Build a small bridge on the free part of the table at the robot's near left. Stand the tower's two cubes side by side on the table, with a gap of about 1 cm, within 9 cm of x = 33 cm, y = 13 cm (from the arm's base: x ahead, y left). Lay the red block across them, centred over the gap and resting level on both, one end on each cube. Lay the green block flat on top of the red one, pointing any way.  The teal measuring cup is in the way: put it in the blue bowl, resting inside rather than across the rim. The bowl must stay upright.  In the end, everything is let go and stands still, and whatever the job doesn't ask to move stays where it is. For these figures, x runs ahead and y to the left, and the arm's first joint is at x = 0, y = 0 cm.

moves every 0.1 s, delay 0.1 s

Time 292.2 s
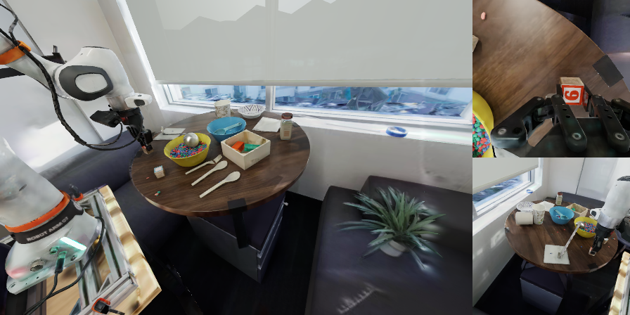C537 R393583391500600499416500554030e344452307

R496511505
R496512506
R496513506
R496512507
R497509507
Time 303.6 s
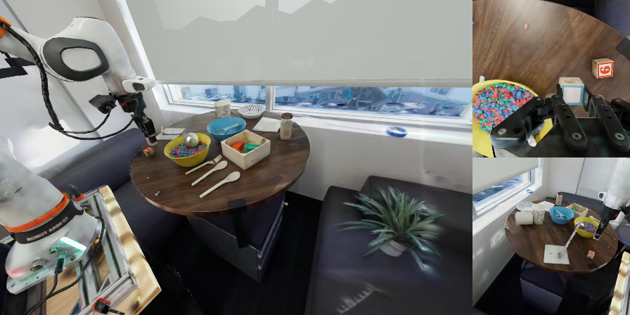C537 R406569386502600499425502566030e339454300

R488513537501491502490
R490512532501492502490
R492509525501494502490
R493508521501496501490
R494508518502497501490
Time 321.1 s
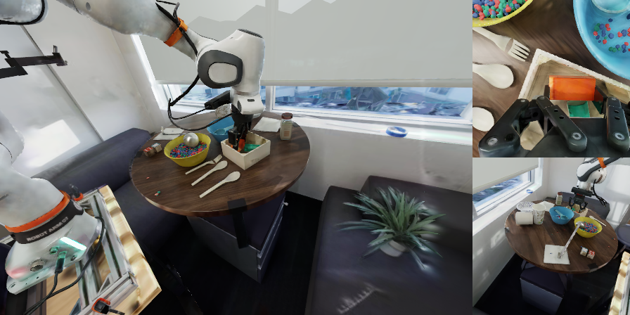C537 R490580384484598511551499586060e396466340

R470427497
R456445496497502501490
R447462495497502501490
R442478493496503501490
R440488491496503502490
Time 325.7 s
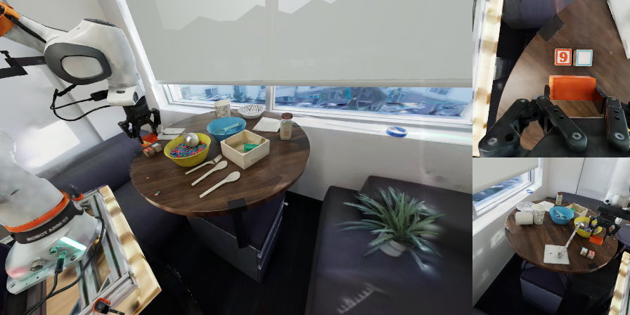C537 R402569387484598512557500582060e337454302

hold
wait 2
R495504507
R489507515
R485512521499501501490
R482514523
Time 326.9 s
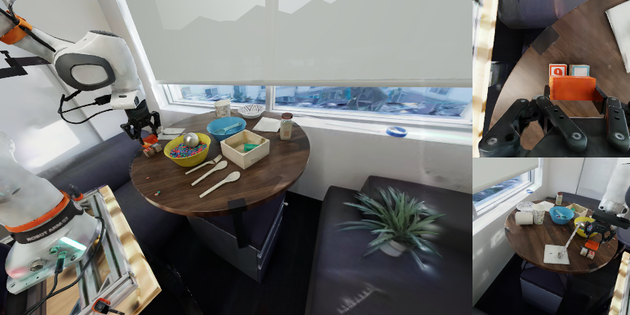C537 R398575393485598510557500582060e340452306

R493511508
R493511508
R493511508
R493508507
R494505507
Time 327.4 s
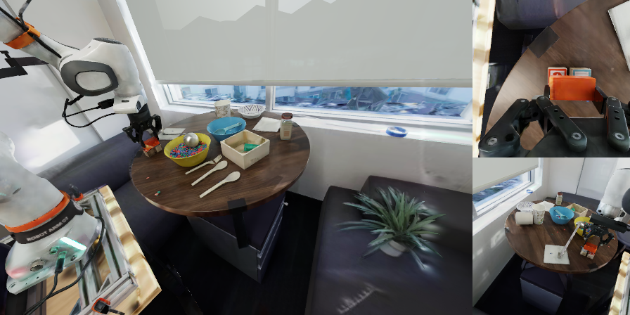C537 R397579394485598510557500582060e342452309

R494503506
R495501506
R495500506
R495500506
R496500505
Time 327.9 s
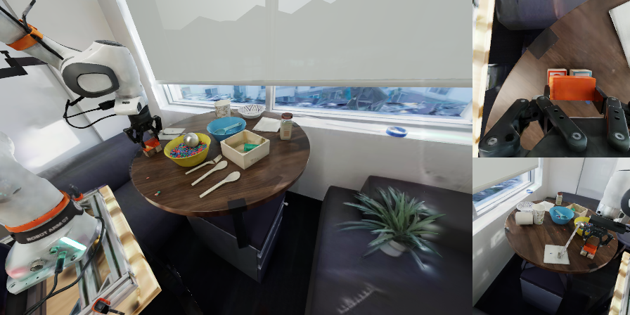C537 R396579395485598511557500582060e343452309

R497501503
R499500502
hold
hold
hold
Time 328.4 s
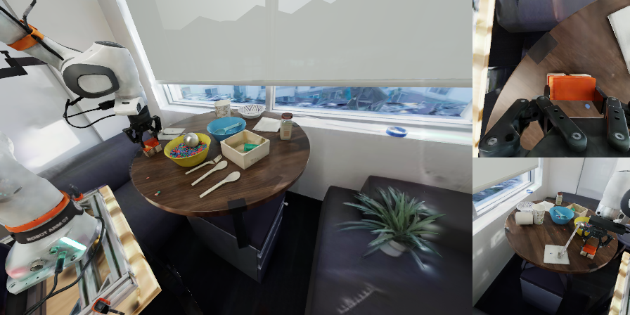C537 R395580396484598511558500582060e343452309

hold
hold
hold
hold
R501499501500500500516
R501499500500500500516
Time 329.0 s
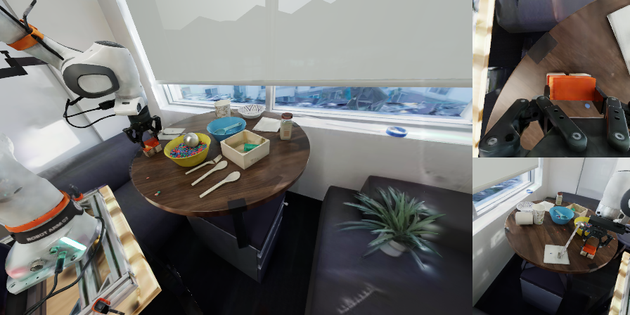C537 R395579396484598511558500581060e344452309

R500499500500500500516
R500500500500500500511
R501488499
R502476499
R517464496500497498500
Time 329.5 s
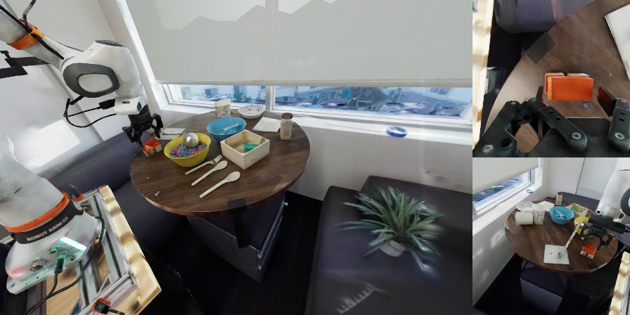C537 R396578397484598512558499581076e343452309

R531455491500496496500
R543462486500495495500
R548473483500494496500
R548484482499494496500
R548493482498493497500
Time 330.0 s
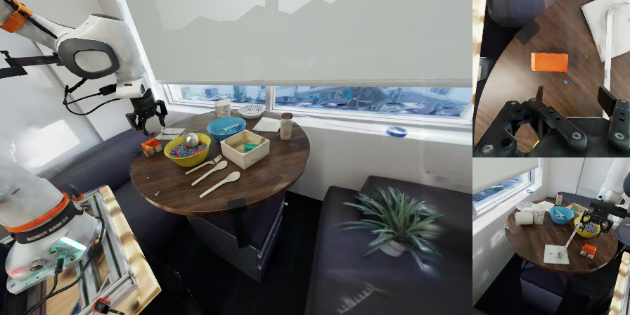C537 R410565396489598515556493583076e342452307

R549498484498493497500
R550501486498493497500
R551502487498493497500
R553502488498493496500
R554502489498493496500
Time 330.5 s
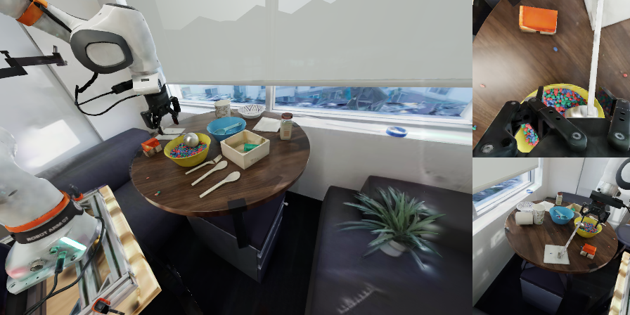C537 R427564391492598515551491585076e348451311

R554502490499493496500
R555503490499493496500
R555503490499493495500
R555503489499493495500
R555502489499493495500
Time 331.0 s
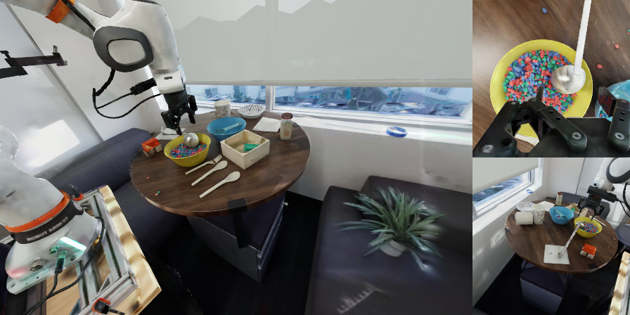C537 R445564388495599516546488588076e357451318

R554502489499493495500
R555501490499493495500
R554502490499493495500
R554502491499493496500
R554502491500493496500
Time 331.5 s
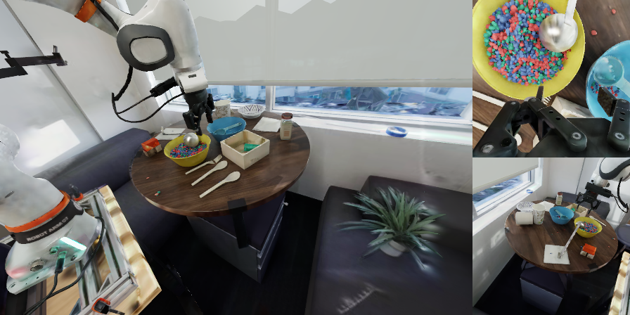C537 R464565385500599517541485590076e367452324

R555502492500493496500
R554502493501494496500
R552503494501494496500
R548504495501494497500
R542504495501494497500
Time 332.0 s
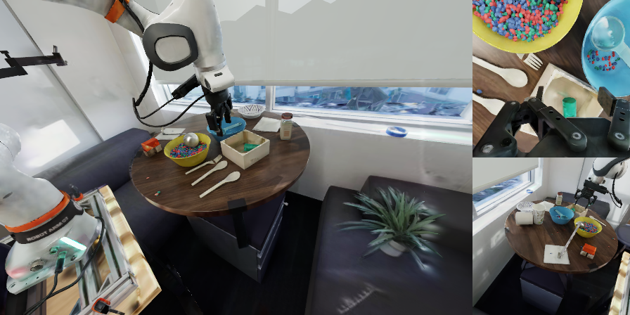C537 R482565382504598517536483592076e377455329

R536504496501495498500
R527503497501496498500
R522503498501496499500
R518502498501497499500
R515502498501497499500
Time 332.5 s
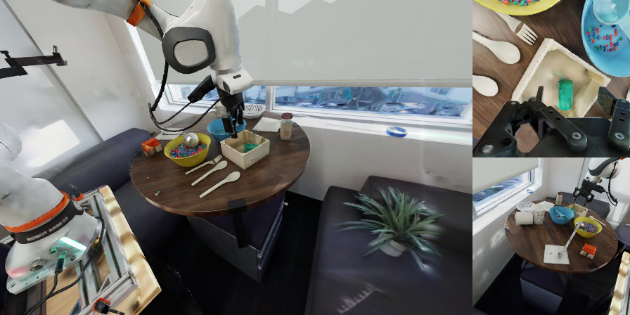C537 R492567381505598517533482593076e383458333

R514502498501497499500
R513502498501497499500
R513502497501497499500
R513502497
R511501497
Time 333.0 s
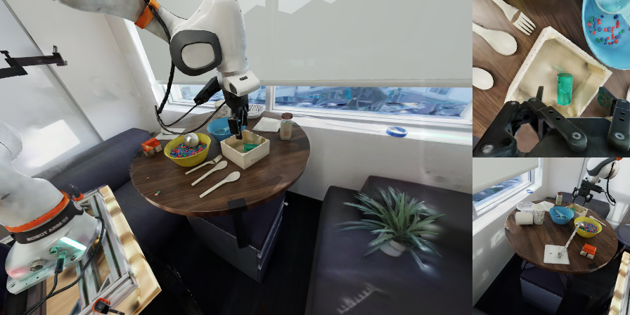C537 R495569380506598517532482593076e386459335

R508499498
R505498498
R504498499
R503497498
R502498498
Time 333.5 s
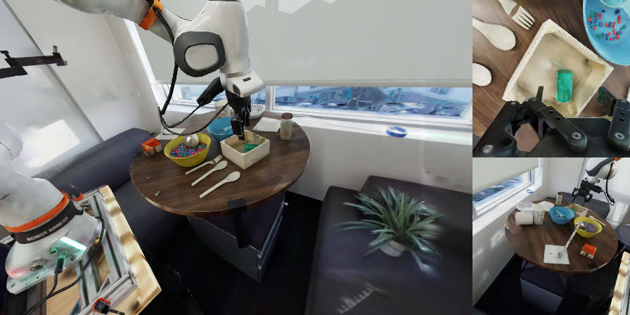C537 R497569380506598517531482593076e387460335

R502498498
hold
hold
R498500502
R498500502
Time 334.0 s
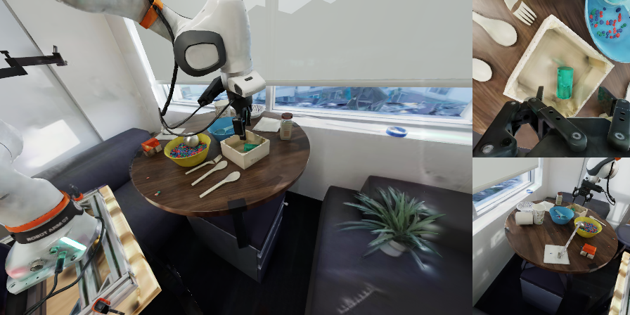C537 R498569380506598518530481594076e388460335

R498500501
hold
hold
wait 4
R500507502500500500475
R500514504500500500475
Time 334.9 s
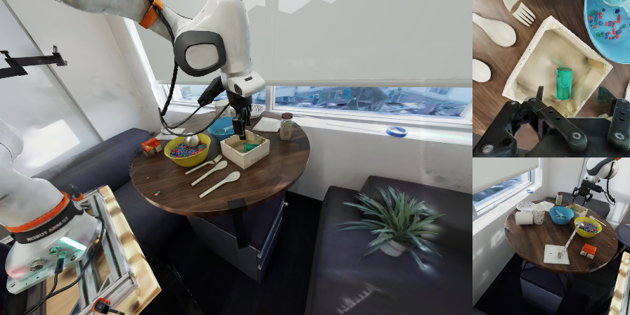C537 R497569380506598518529481594073e388460335

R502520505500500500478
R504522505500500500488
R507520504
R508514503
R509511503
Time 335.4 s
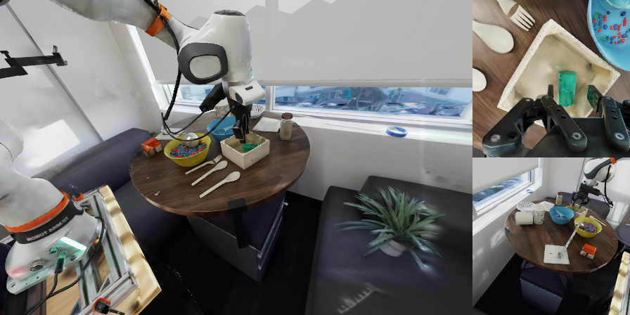C537 R496576381503598518530482594051e390462337

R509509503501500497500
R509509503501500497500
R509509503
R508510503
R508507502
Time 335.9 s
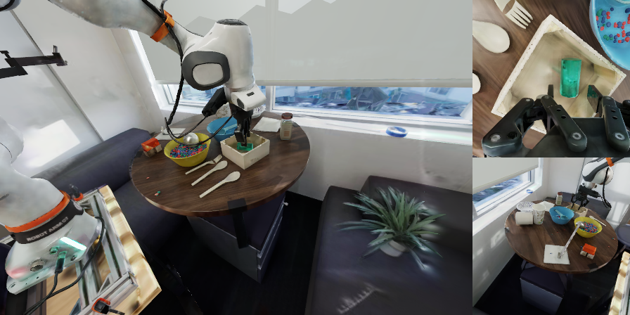C537 R497579382504598519530481593051e392463338

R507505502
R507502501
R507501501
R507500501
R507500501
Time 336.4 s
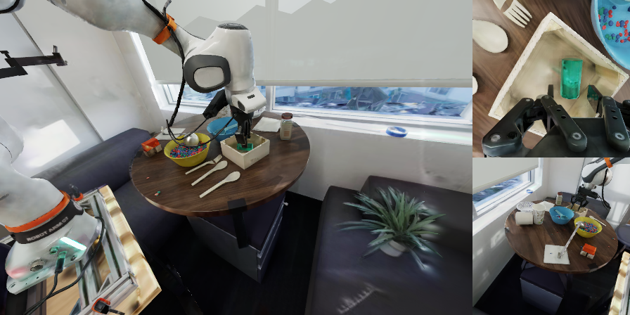C537 R498580382504598519530481593051e393464338

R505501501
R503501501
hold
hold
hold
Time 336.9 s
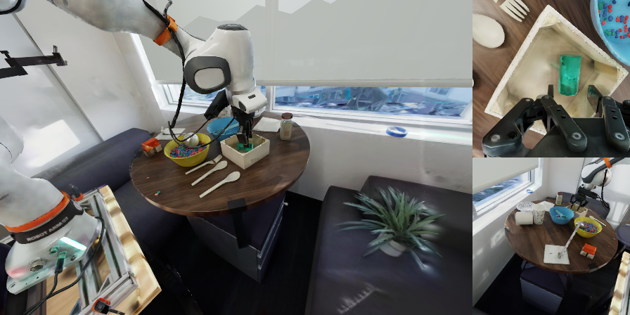C537 R499580382506598519530480593051e393464338

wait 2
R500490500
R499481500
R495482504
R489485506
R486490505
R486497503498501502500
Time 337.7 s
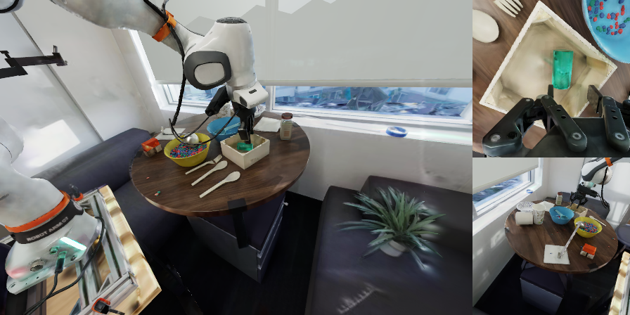C537 R500576385508598520529478593051e392464338

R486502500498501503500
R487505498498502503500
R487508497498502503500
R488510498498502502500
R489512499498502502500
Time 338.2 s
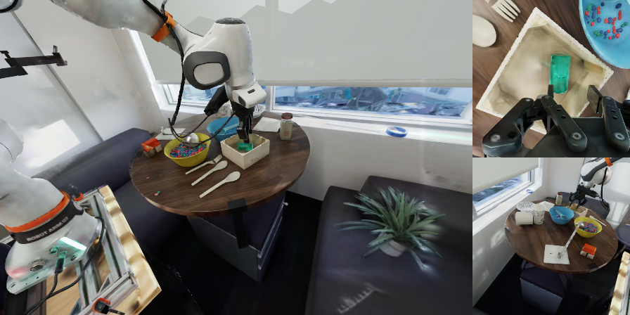C537 R499578385507598520528479593051e392464339

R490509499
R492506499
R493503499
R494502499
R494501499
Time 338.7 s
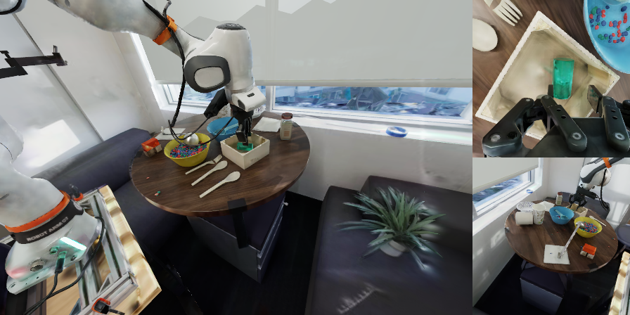C537 R498580385506598519529480594051e393464339

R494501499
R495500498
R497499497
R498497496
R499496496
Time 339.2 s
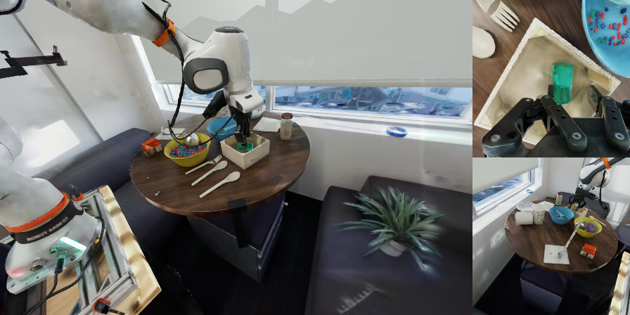C537 R497581386506598519531480593051e392464339

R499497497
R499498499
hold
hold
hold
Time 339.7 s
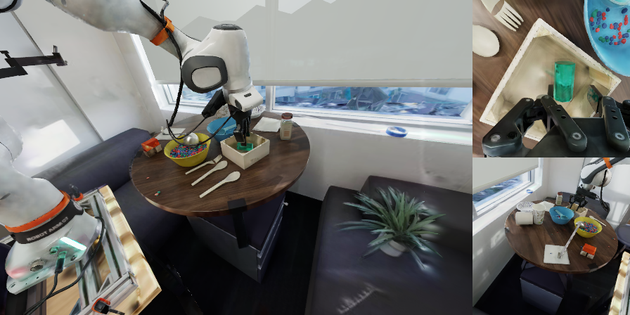C537 R497580385506598518530481593051e392463339

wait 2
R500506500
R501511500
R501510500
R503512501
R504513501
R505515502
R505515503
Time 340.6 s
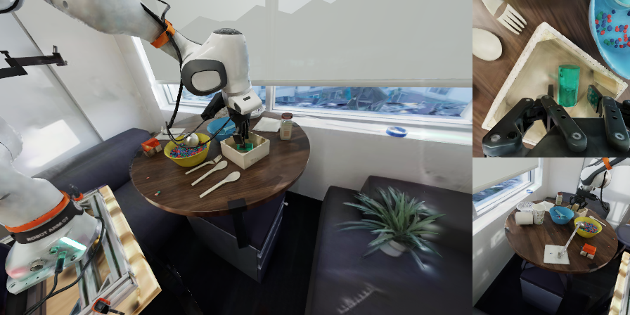C537 R496582384505598518531482593051e392464339

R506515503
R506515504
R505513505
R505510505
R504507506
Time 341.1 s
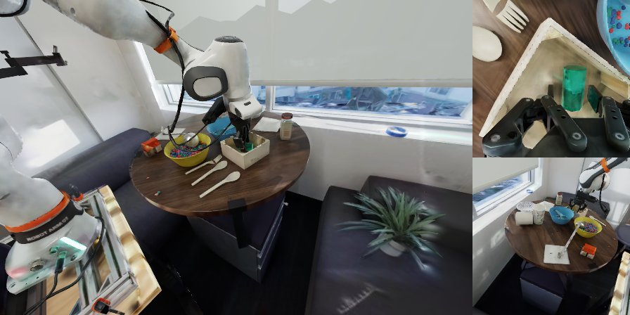C537 R496586383506598516531483593051e393465340

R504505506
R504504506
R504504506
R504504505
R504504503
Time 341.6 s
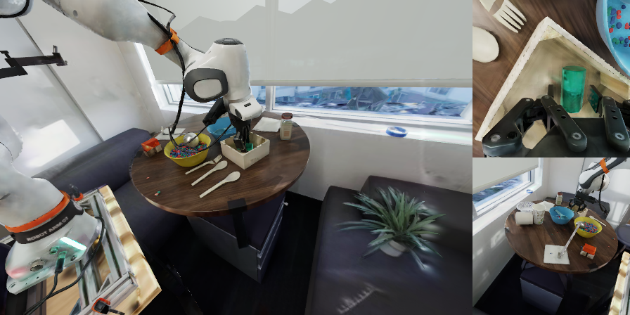C537 R496587385506598518531481593051e394465341

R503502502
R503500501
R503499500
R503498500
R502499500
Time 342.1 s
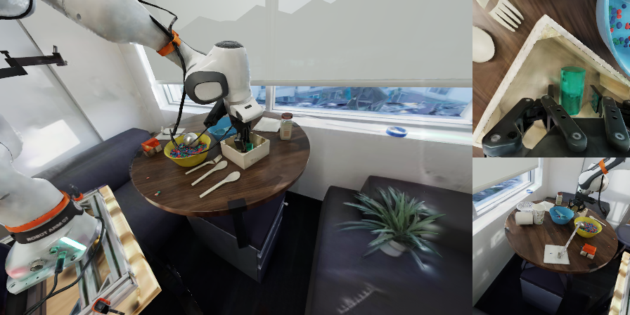C537 R497587385506598518530481593051e395466341

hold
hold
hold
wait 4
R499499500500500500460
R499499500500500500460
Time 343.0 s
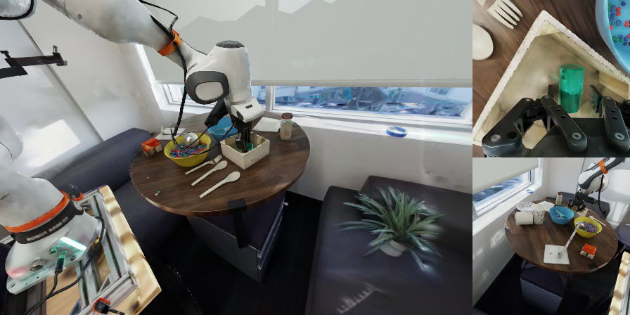C537 R497588385507598518530480593048e395466341

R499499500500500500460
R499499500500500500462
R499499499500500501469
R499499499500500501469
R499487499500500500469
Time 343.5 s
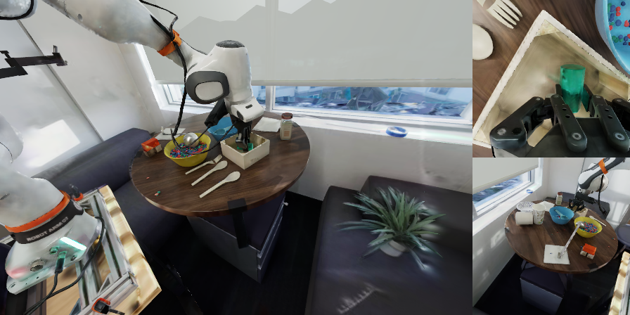C537 R497587385506598518530481593031e394465341

R499475500
R494455499500502500490
R488439497500503500490
R472433495499505500490
R457435494498506500490
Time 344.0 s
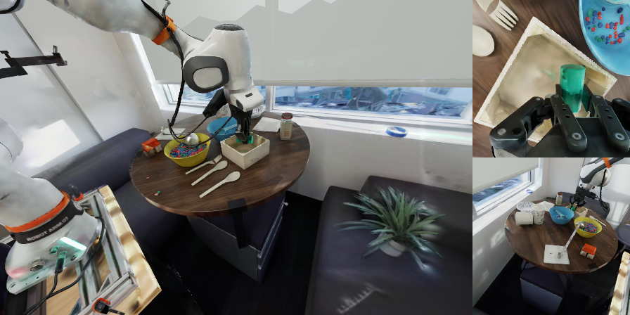C537 R497574386506598520531479593031e389462337

R445453494498506500490
R438472493498506500490
R436486491498506500490
R437495490498506500490
R439498491499506499490
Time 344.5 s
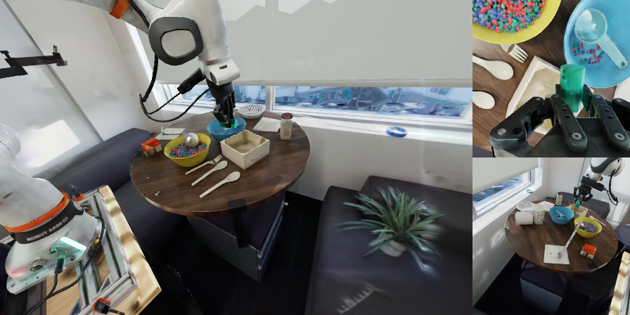C537 R479561387506598519537480591031e374454329

R440499492499505498490
R456500493499504497490
R457499494500504497490
R456500495500505497490
R450500495500505497490
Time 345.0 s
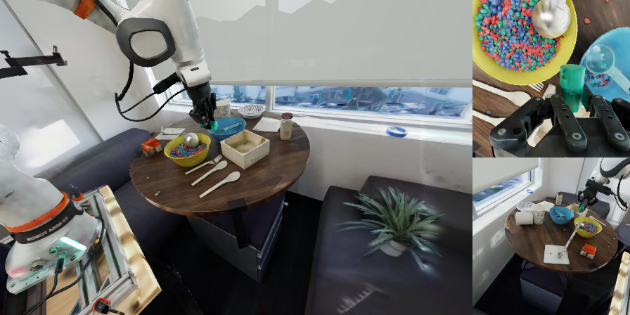C537 R463561386505598518541482589031e363451321

R461500496500504496490
R459499495500504496490
R457500495500505496490
R451501495500505496490
R462500496500504496490
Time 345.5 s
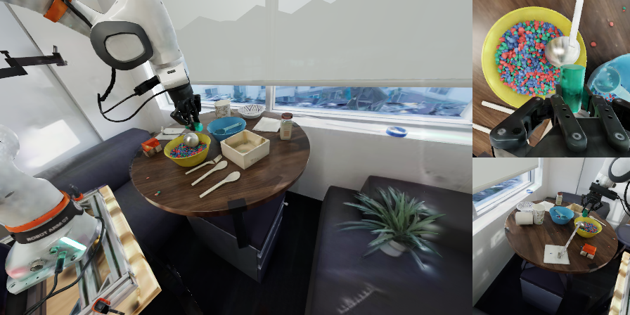C537 R448561386505598517545482588031e353451314

R460500495500504496490
R458500495500505496490
R452501495500505496490
R462501495500504496490
R461500494501504496490
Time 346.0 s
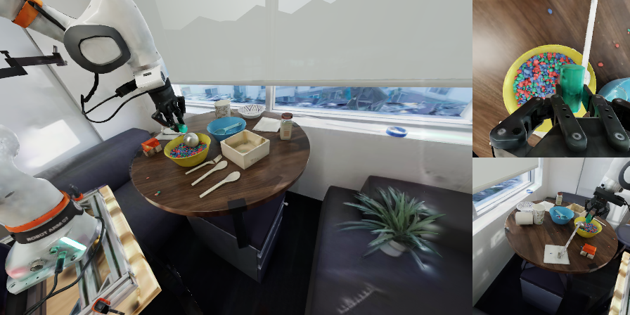C537 R434561386507598516548482586031e342452308

R458500494501504497490
R452501494501505497490
R461501495500504497490
R458501494501504498490
R455501494501505499490
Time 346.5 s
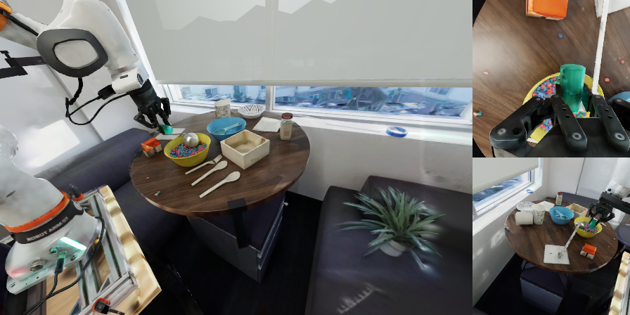C537 R421561386510598516550481585031e332456300

R449502495501505499490
R460502496501504499490
R460503495501504499490
R462504495502505499490
R462505495501505500490
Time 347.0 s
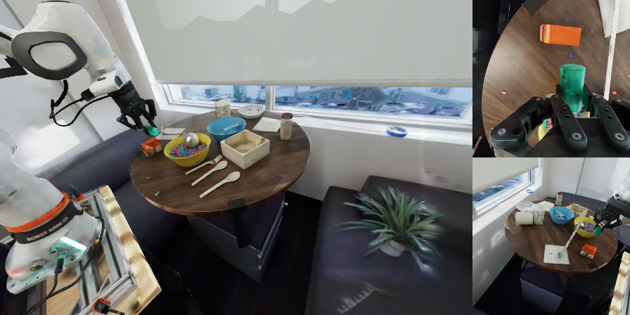C537 R407561386510598515553482583031e323461292

R465506496501504499490
R473505496501503499490
R478506496502503499490
R481507496502503500490
R483507496501503500490
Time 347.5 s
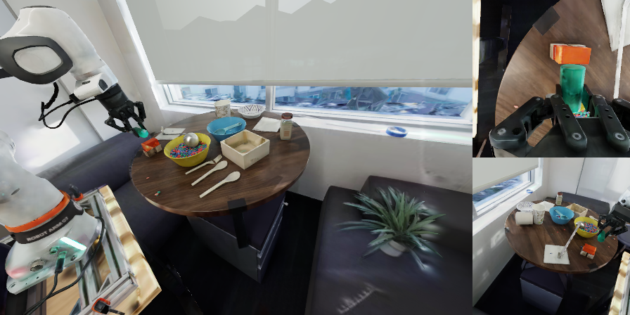C537 R398562385511598515555481582031e318466286

R484507497
R485507497
R485507498
R485507498
R488506498e492510491
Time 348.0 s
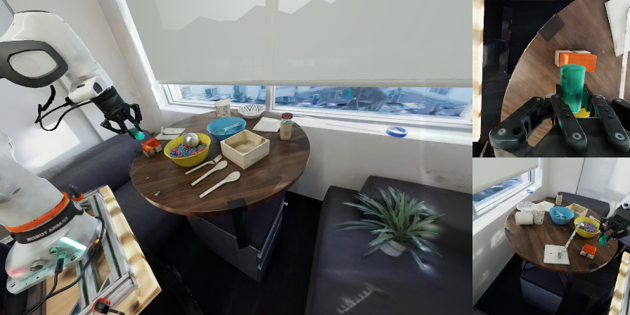C537 R394563385511598515555481581031e317468283

R491505497e492509492
R494504497
R497503496
R498503496
R498503496
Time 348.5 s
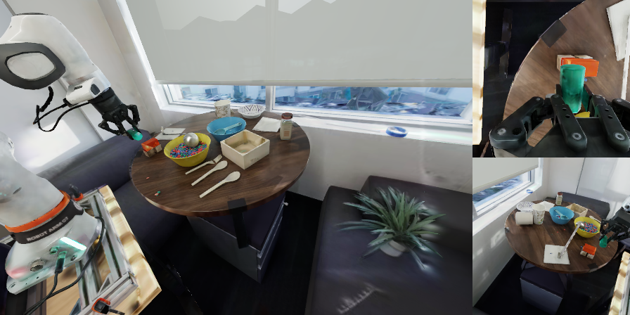C537 R392564385511598515555481581031e316469282

R498503497
R499502498
hold
hold
hold
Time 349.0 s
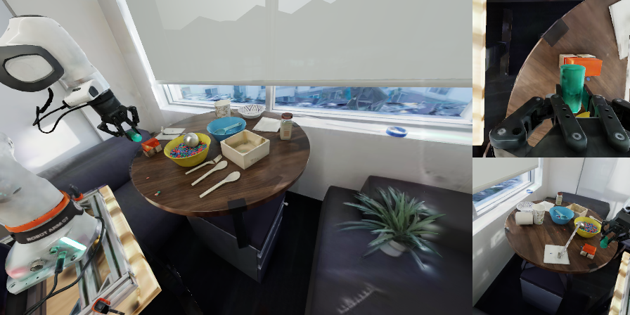C537 R392565384512598515556481580031e315470282

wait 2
R503502510
R506505519500501500490
R508508527
R510511530
R510511530
